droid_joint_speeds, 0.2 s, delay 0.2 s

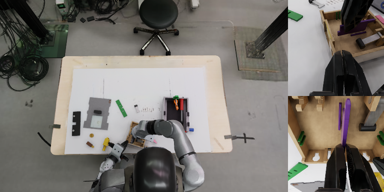R joints -94 3 118 26 -68 -33 9, 205 76 32, 5 21 -98, -96 29 1, 3. L joints 25 32 -19 5 -14 -23 -19, 160 117 36, 74 -52 -42, -55 -83 6, 0. Camera 65 38 1115, 31 -1 -95, -1 -100 1

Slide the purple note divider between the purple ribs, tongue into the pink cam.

[0.04, 0.02, 0.04, 0.01, -0.03, 0.05, 0.03, 1.00, 0.00, 0.01, -0.01, 0.00, 0.01, -0.01, -0.02, 1.00]
